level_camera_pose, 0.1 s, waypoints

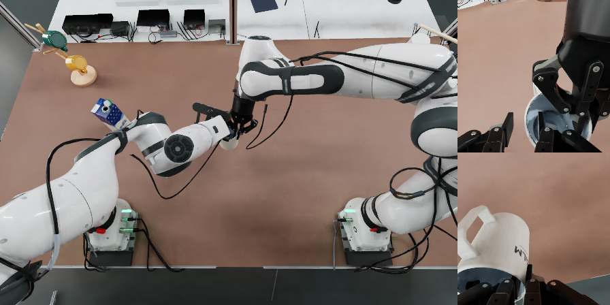R 14 798 377, -17 87 -46, 94 0 -35, 12. L -58 784 400, 21 80 56, 93 1 -36, 34. Camera 1035, -2 93 36, 100 2 0
R503700344483587454594500465012 L486696350521580556593501464034

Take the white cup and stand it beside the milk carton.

R503700344483587453594500465000 L486697351521580556593500464034
